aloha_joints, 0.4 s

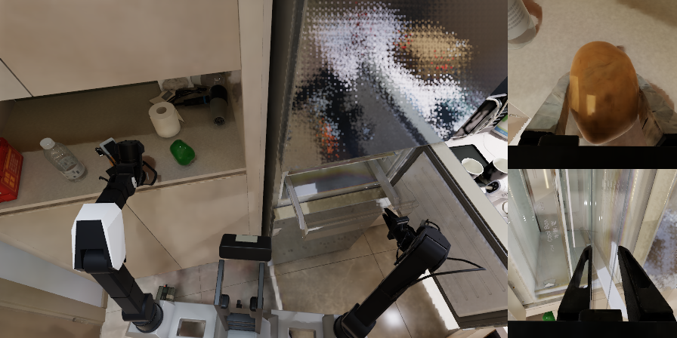R joints -45 120 -26 -74 58 70, 364 -490 130, 93 25 -27, -26 -9 -96, 25. L joints 6 94 -78 15 35 -25, 408 452 319, 59 64 -50, 73 -68 0, 60. Camera -94 -30 1048, 57 4 -82, 6 -100 -1
[0.109, 1.640, -1.362, 0.268, 0.618, -0.438, 0.59, -0.788, 2.101, -0.462, -1.291, 1.007, 1.213, 0.25]

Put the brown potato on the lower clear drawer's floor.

[-0.013, 1.493, -1.203, 0.209, 0.523, -0.342, 0.19, -0.856, 1.978, -0.361, -1.212, 1.066, 1.169, 0.39]
